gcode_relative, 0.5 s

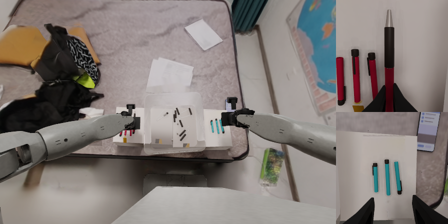R 452 -245 270, 32 1 -95, 5 -100 1, 46. L 436 260 182, 20 1 -98, 3 -100 0, 9. Base. Head 0 68. Camera 160 58 1094, 37 1 -93, 2 -100 0

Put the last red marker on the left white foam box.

T1 G91 G1 X0.0 Y0.0 Z0.0 A0.0 B0.0 C0.0 S46.3
T2 G91 G1 X-0.2 Y-0.6 Z-30.4 A-0.8 B0.1 C-0.1 S0.3
